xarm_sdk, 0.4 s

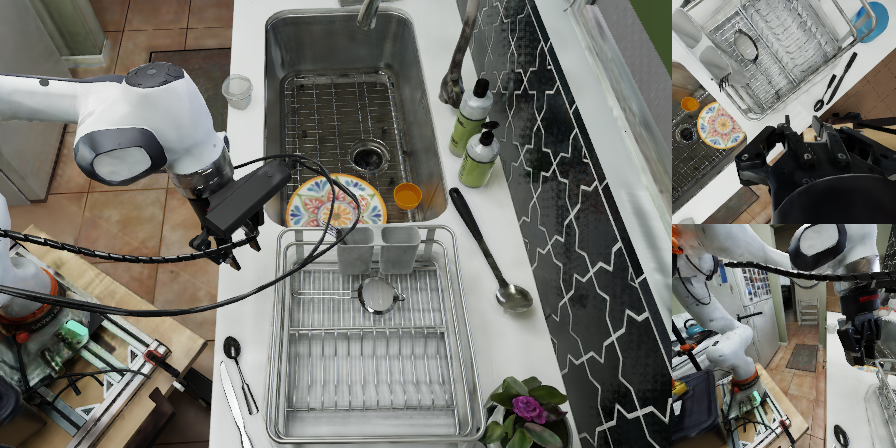R 406 245 183, 30 -8 -95, -10 -99 5, 44. Camera 752 -11 965, -27 43 -86, 84 54 0
arm.set_servo_cartesian([405.8, 244.9, 182.7, 176.7, -18.0, -5.0])
arm.set_gripper_position(425)

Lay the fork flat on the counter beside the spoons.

arm.set_servo_cartesian([440.0, 307.1, 195.0, 176.4, -6.7, 4.7])
arm.set_gripper_position(421)
